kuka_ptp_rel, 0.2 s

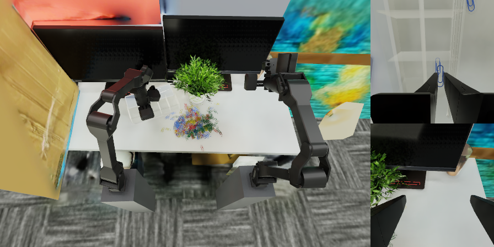R joints 0 71 73 -44 1 -1, 355 -312 272, 75 -1 -67, 0 -100 2, 86. L joints -17 114 86 -63 0 55, 351 207 57, -1 1 -100, -95 -31 1, 7. Camera -172 34 890, 47 -3 -88, -3 -100 2

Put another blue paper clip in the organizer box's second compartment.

R: GRIP(86.0)
L: PTP_REL {A1 0.04, A2 0.44, A3 -1.74, A4 2.18, A5 0.00, A6 0.04}
L: GRIP(4.2)
